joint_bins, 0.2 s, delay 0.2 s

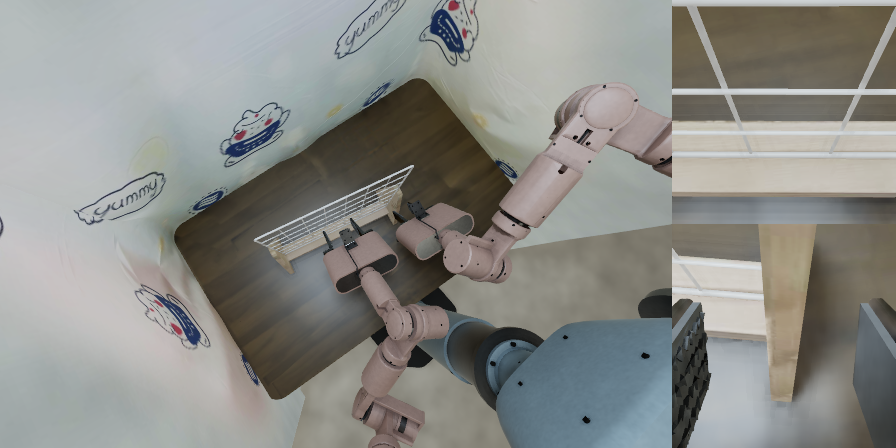R joints -8 106 144 88 -129 77 132, 418 -92 148, 57 -9 -82, -17 -98 -1, 39. L joints -98 -108 154 -108 34 95 -37, 492 76 164, 69 -17 -71, -25 -97 -1, 71. Camera 399 164 961, 14 -11 -98, -65 -76 0

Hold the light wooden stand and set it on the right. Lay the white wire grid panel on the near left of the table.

127 129 129 123 130 129 128 119 122 132 131 129 121 130 121 219
